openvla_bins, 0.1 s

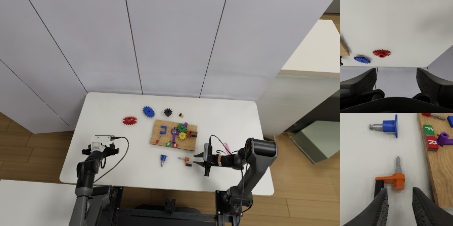R 142 254 1043, -82 8 57, 16 -92 36, 27. L -320 159 945, -4 -23 97, -100 1 -4, 69. Camera 1091, 1 -49 -87

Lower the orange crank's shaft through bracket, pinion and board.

128 129 129 127 128 129 67 128 128 128 128 128 128 177
